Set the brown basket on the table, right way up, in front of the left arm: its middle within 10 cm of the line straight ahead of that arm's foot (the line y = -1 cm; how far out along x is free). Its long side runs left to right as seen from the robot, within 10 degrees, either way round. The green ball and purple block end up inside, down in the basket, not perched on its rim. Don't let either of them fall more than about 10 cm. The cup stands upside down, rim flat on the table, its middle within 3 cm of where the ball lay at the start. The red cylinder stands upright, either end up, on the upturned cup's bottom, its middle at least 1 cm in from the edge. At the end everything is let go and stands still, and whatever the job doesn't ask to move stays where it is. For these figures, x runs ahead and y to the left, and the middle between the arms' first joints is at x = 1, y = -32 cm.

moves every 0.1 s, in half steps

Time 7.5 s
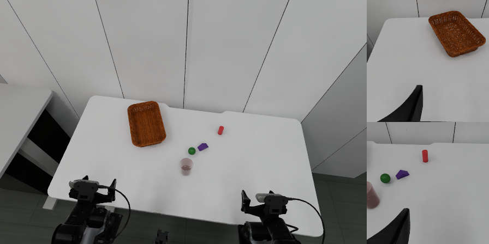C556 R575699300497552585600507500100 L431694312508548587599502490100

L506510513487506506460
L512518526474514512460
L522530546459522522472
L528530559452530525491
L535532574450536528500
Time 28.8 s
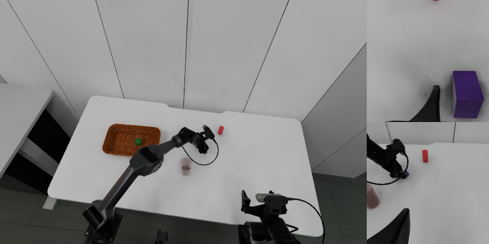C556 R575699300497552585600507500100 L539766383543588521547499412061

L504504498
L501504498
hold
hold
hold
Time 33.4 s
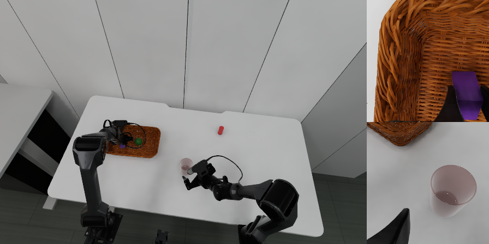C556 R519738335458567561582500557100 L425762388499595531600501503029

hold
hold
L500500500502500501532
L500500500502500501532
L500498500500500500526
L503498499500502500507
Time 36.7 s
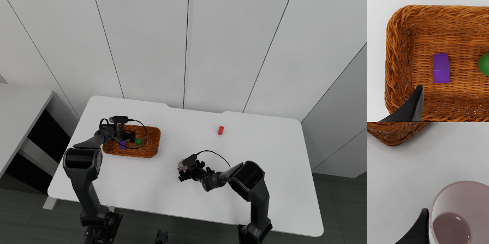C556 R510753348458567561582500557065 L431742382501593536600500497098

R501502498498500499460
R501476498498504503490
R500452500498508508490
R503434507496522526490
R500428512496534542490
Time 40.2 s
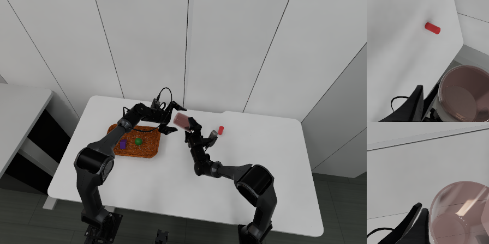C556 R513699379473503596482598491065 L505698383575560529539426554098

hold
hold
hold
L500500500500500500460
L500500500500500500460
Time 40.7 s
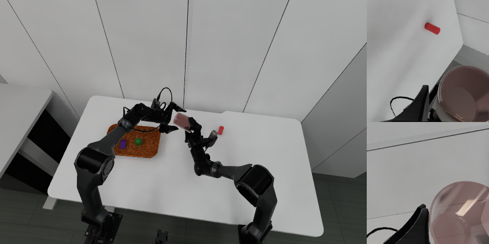C556 R513699379473503596482598491065 L506698383575560529539426554076

L500500500500500500460
L500500500500500500460
R497504498 L500498500500500500460
R497502498 L500498500500500500460
R497502498 L500500500500500500460
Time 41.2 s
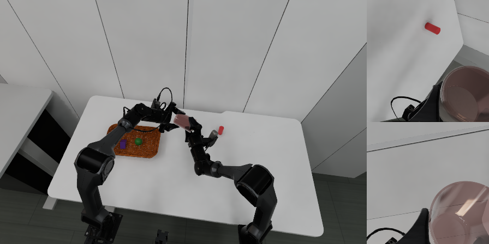C556 R513699379473503596482598492065 L506698383575560529539426554061

R499502497
R497502498
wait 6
R498502499498500499536
R498502499498500499536
R498502499500500500529
R503502502499500502509
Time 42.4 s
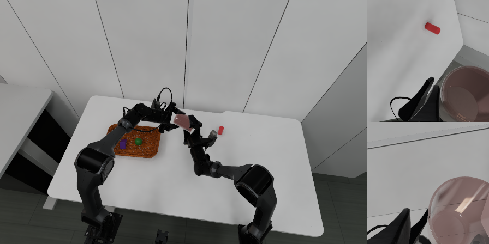C556 R513699379472503596483598492099 L506698383575560529539426555061

R505502503
R504502500
R504502500
R512500472
R520500444
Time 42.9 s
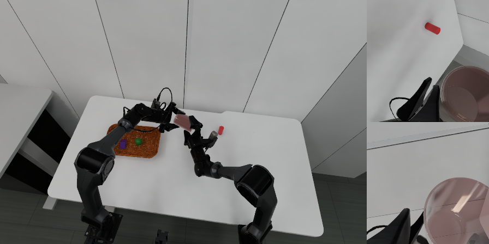C556 R513700377472504596483598491099 L506698383575560529539426555061

R526498422499498495500
R531490414498496492500
R542500441491488472500 L507518497513506510490
R553514469484482453500 L513536494525510520490
R562534505476480439500 L521562489542518535490
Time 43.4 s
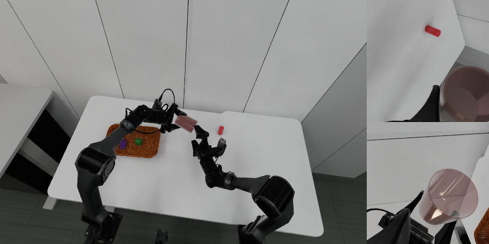C556 R521701365467515593500599484099 L508701383572562531544424547061

R567548524474480431500 L525580485551524543490
R571556540473478428500 L528584484558528547490
R571554549472478430500 L527584486560532548490
R571550557473474432500 L526584488559534549490
R570550558473472432500 L526582488559534549490
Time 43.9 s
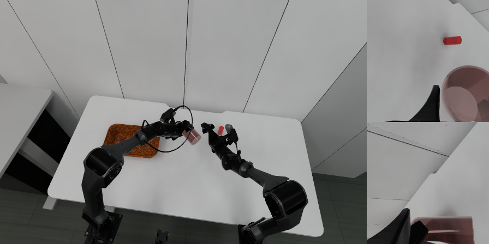C556 R536711375468548582546583469099 L515718379560568542572431507061

R569558560469468435500 L525580489558536547490
R567564559466464436500 L525578489558538547490
R566566558467460438500 L521576492558538547490
R564564557466458440500 L520574491559538545490
R560562555466456444500 L517572491559540545490
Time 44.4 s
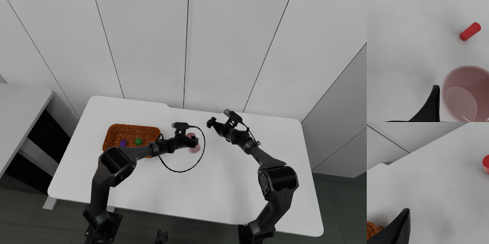C556 R550724388476576560583548472099 L520734376552566554585462464061

R560562552465454446500 L516570493559542545490
R556560547465452449500 L511568497554538542490
R550560544465450449500 L505564499550534537490
R541560536466450452500 L500564500534522525490
R534556529467452454500 L498564499518512513490
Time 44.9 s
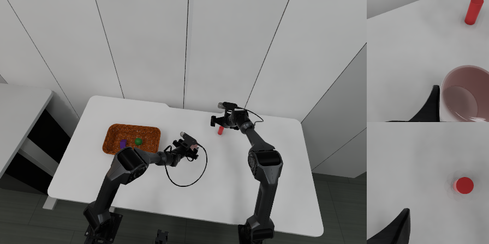C556 R559737399489593535599513497099 L522749375549561562579498438061

R522552518473464467500 L498542499509504505490
R514546508480474479500 L498520499
R503528502488486488500 L499506497
R500510500494494494500 L498506496
L496508495
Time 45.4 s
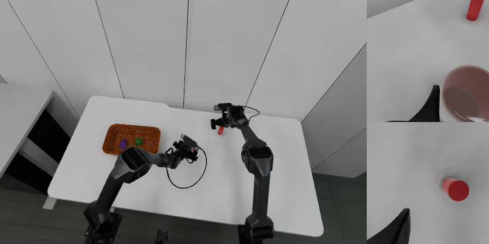C556 R562744401497597523599501510099 L522752375550560563578501438061

R497494498 L496508495
R495496497 L496508495
R495496497 L498506496
R495496497 L498506496
R497496498 L498506496
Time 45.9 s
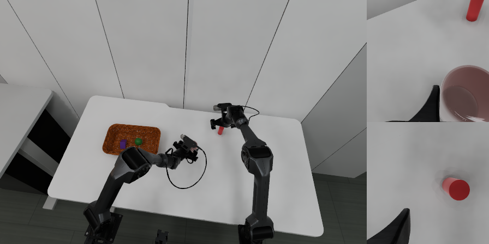C556 R562744401497597523599500511099 L522752375550559563578501438061

R497496501 L498506496
L498506496
R499496502 L498506496
L498506496
L498506496
L498504499
L498504499
L499504497
L498504499
L498504499
L498504499
L498504499
L498504499
L498504499
hold
L498504499
hold
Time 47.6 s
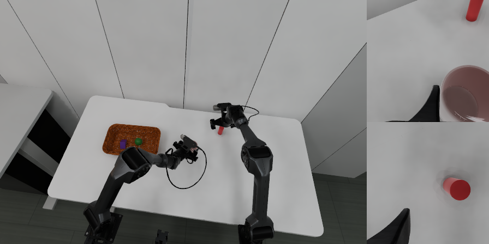C556 R562744401497597523599500511099 L522752375550559564578501438061

R500500500500500500465 L498502499497500501527
R500500500500500500465 L498502499498500499527
R500500500500500500479 L500500500500500500523
L505480510506498494505
L510470515509498493500
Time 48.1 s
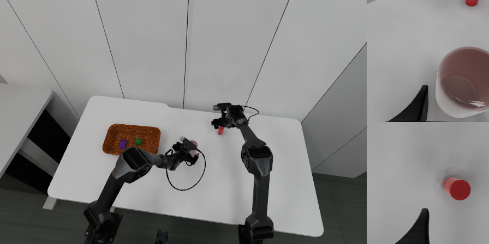C556 R562744401497597523599500511065 L521756373548564560577501437087

L509472517507498492500
L508474514507498492500
R505524508 L492460493506500494500
R509548517 L475448468
R508576526 L442440449498498499500
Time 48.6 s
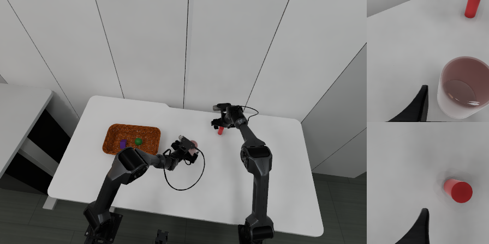C556 R561747402497597522599500511065 L518749372550560563578501437087

R511598532 L418440442493494503500
R510590529 L387450463491484504500
R511574525 L363464488487476506500
R510542518 L348482509484468507500
R509520512 L345490517485464505500
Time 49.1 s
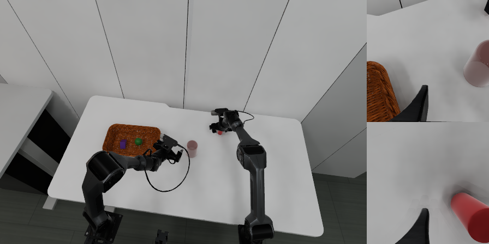C556 R562761405497598521599501511065 L495737369540563567586499449087

R510508511 L376494512486470503500
R508506510 L402496504489476503500
R509508508 L445502495492488502500
R510510506 L473508491493496503500
R509508505 L490512489493500503500
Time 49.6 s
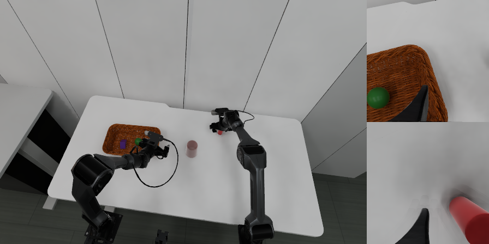C556 R562761406497597523599501511065 L480735371531565569592497461087

R506506501 L495512490493500503500
L495512490493500503500
L495512490493502503500
L495510492
L499506495
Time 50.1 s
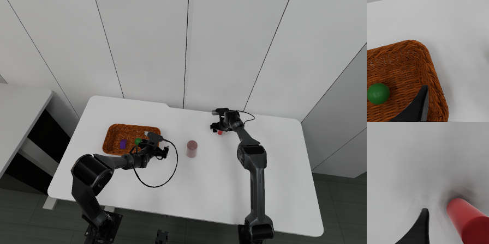C556 R563762406497597523599501511065 L480736370531567568592497461087

hold
hold
hold
hold
R498502499500500500460
R498500499500500500460
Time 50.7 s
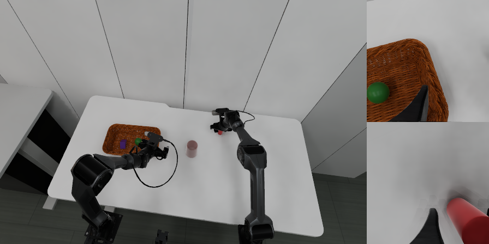C556 R563762406497597523599501511040 L479736370531567567592497461087

R500500500500500500460
R500500500500500500470
R500500500500500500474
R500498500502500501474
R500500500500500500474
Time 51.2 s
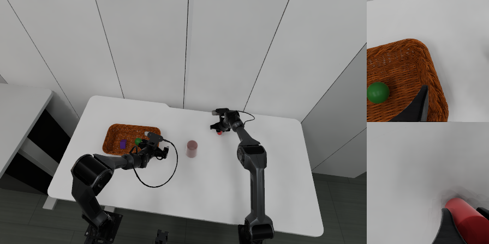C556 R563762406497597523599501511027 L479736370531567567592497461087

R495464497502498501490
R490428494
R455396466504490500490
R422376439503482502490
R387384416503472502490
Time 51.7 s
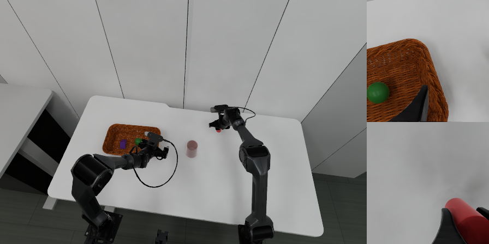C556 R559749403496597525599500515027 L479736370531567567592497461087

R374398406502468501490
R368418398500466500490
R370428394500464500490
R369446391500462500490
R372462391497462501490
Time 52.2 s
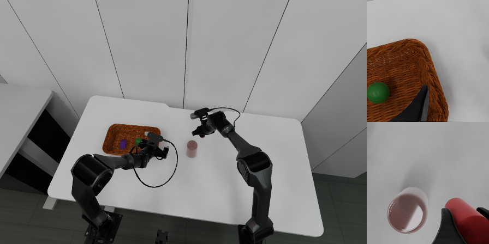C556 R530731381488596525591501541027 L479736370531567567592497461087

R407500418494472499490
R440530445491480495490
R473530472493492496490
R488518488
R493508496
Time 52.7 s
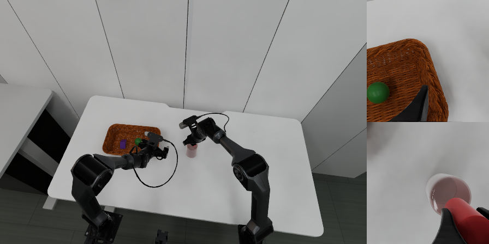C556 R521734372488597520586501550027 L479736370531567567592497461087

R494504499
R494502499
R494502499
R494502499
R496502500
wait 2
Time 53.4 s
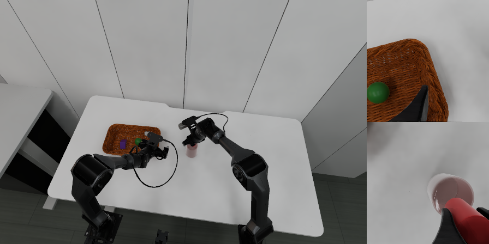C556 R520734372488597520586500551027 L479736370531567567592497461087

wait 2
R498502503
R495506509
R495506509
R494506510
R494506510
R494504510
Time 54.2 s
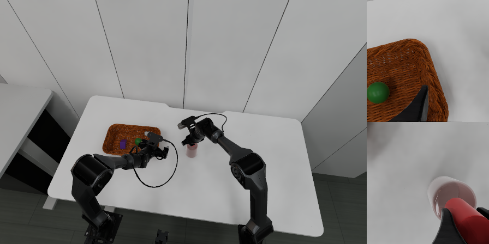C556 R520736373488597519586501551027 L479736370531567567592497461087

R498508508
R500510504
R501508503
R502510501
R503516499
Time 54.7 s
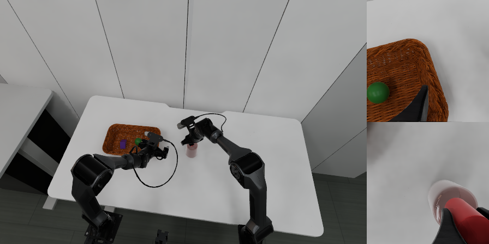C556 R519738374487597521586500551027 L479736370531567567592497461087

R504516498
R504518498
R504518498
R504516498
R505522496
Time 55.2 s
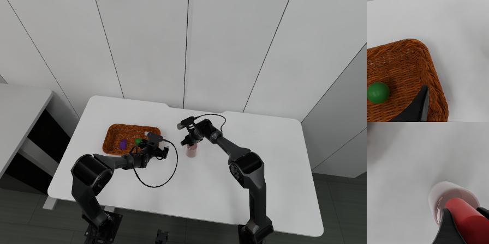C556 R518739375487597522586501551027 L479736370531567567592497461087

R506528494
R507528492
R500500500500500500490
R500500500
hold
R501504498
R501504498498500499540
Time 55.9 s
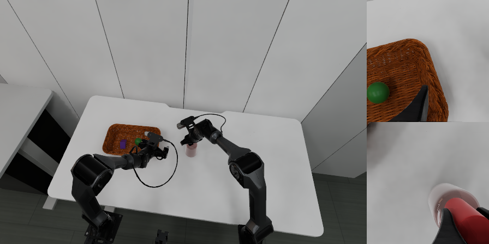C556 R518739376486596523586501551030 L479736370531567567592497461087

R502504497498500499540
R502502497498500499536
R501500498500500500516
hold
hold
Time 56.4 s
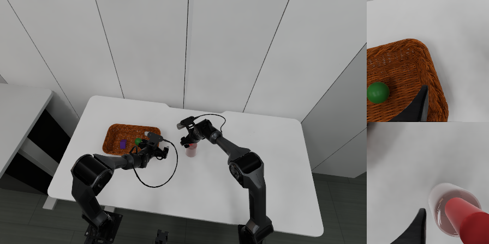C556 R518739376486596523586501551070 L479736370531567567592497461087

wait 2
R506470490
R511440481
R524402468505502503500
R535380458512504507500
R539394458514504508500
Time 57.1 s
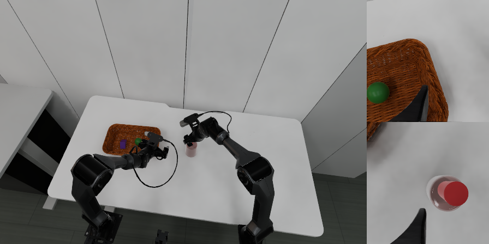C556 R521727372485595526587500550070 L479736370531567567592497461087

R539416463512506507500
R527454479507504504500
R517480491
R510494499
R509498501
